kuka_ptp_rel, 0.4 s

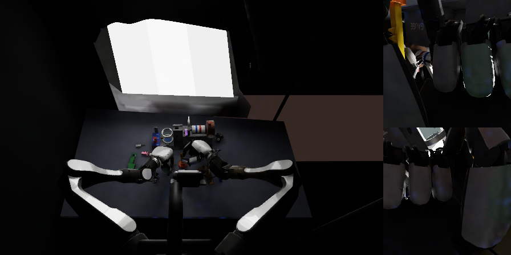R joints -43 -76 62 23 44 -42, 405 21 91, -17 96 -21, -98 -19 -6, 7, tips 30 89 67, 32 55 71, 19 75 5, 35 73 -7, 50 72 -24. L joints 45 -64 49 121 42 -84, 388 80 28, -5 -77 -64, 100 -7 0, 27, tips 38 -105 66, 38 -52 68, 19 -76 8, 34 -74 -5, 46 -74 -24. Camera -130 -3 1137, 57 -1 -82, 0 -100 2

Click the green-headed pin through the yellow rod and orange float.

R: PTP_REL {A1 0.05, A2 -0.08, A3 0.01, A4 0.10, A5 -0.02, A6 -0.12}
R: GRIP(0.0)
L: PTP_REL {A1 -0.36, A2 -0.50, A3 1.30, A4 0.07, A5 -0.88, A6 -0.22}
L: GRIP(33.3)
